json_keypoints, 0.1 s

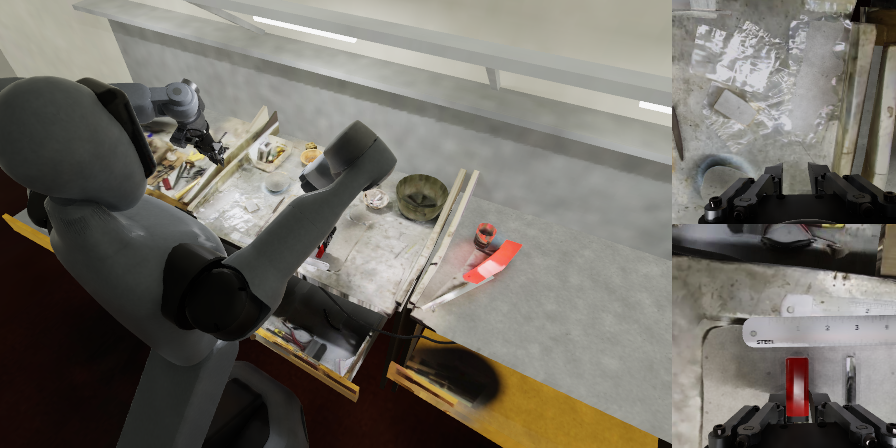R 467 -77 13, 0 0 -100, -16 99 0, 20. L 482 333 179, 29 7 -95, -17 99 2, 22. Camera -191 -534 1009, 57 35 -74, 52 -85 0
{"right": {"points": [467.7, -77.6, 133.1, 470.5, -97.0, 13.1, 464.0, -57.9, 13.2]}, "left": {"points": [447.2, 324.6, 293.7, 478.5, 354.2, 179.7, 485.7, 312.4, 178.7]}}

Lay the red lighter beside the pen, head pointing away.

{"right": {"points": [468.2, -75.2, 133.0, 469.5, -84.2, 12.9, 466.3, -64.5, 13.1]}, "left": {"points": [447.0, 324.8, 293.6, 478.2, 355.2, 179.6, 485.6, 311.9, 178.6]}}
